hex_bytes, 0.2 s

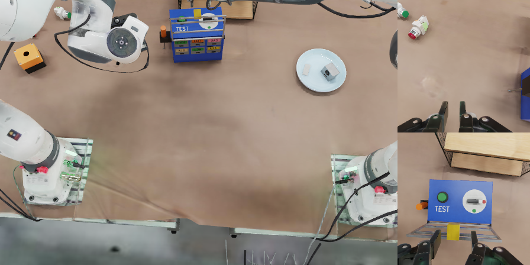R 6 748 672, -2 99 17, 100 1 9, 43. L -240 932 624, -18 85 49, 94 0 34, 16. Camera 1061, 0 94 34, 100 0 0

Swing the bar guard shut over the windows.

7FF80A7FE8008008007948007FD806800800800CE0
